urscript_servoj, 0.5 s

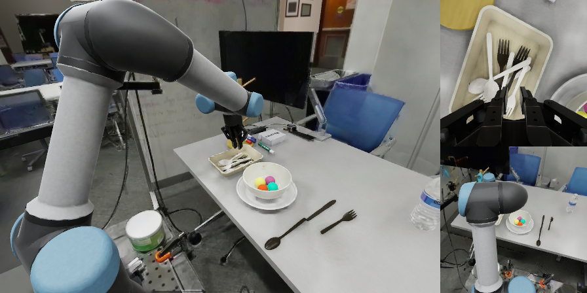R joints -159 -59 92 -128 -95 1, 586 349 114, 12 -5 -99, 35 -93 9, 18. Camera 94 -324 575, 45 75 -49, 84 -54 -5
servoj([-2.7697, -1.0254, 1.6011, -2.2423, -1.6590, 0.0088])
rq_move(201)

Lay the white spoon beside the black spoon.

servoj([-2.7065, -0.9322, 1.5309, -2.2350, -1.6472, 0.0456])
